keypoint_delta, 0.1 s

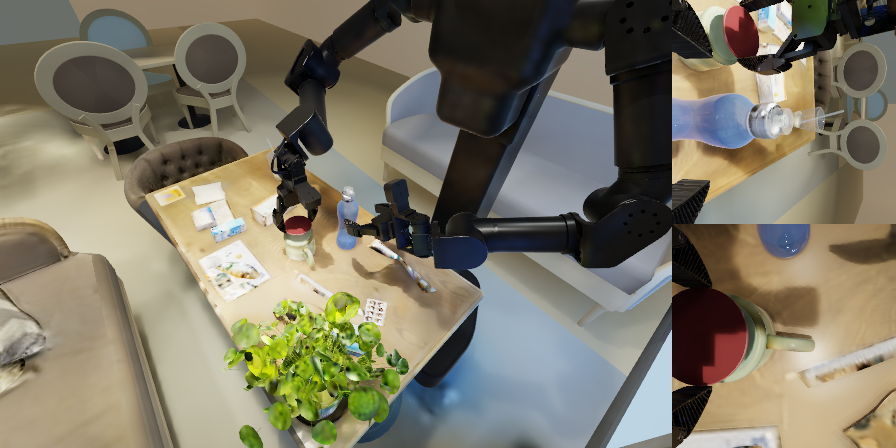R -123 640 665, -1 100 0, -83 -1 -55, 89. L 69 570 640, -53 39 75, 82 0 58, 105. Camera 752, 0 69 72, 100 0 0

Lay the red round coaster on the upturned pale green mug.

R501503494490501496509501505 L500500500
